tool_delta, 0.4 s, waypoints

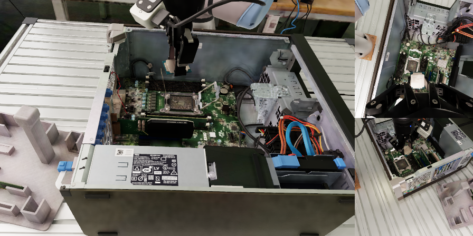R 26 331 458, 0 100 -1, 25 -1 -97, 44. Camera 492, 6 73 68, 100 -8 0

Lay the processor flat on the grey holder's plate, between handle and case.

R419535445500501459489
